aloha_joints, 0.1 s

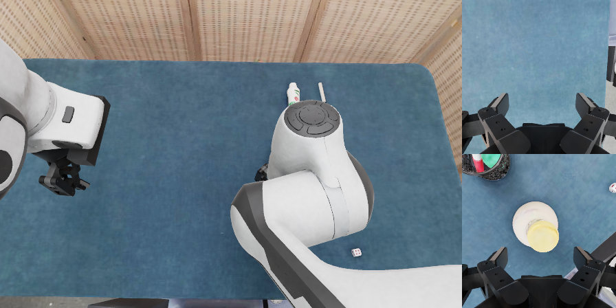R joints 18 -17 4 -157 2 132 16, 319 -120 166, -13 -5 -99, -64 -76 13, 85. L joints 0 -41 0 -153 -1 114 46, 338 246 322, 3 -1 -100, -100 2 -3, 85. Camera 173 -14 830, 36 2 -93, 8 -100 1
[-0.001, -0.715, -0.005, -2.667, -0.016, 1.984, 0.803, 1.00, 0.317, -0.302, 0.075, -2.748, 0.031, 2.300, 0.284, 1.00]

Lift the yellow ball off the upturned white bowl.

[-0.001, -0.715, -0.005, -2.667, -0.016, 1.984, 0.803, 1.00, 0.318, -0.298, 0.076, -2.751, 0.030, 2.310, 0.286, 1.00]
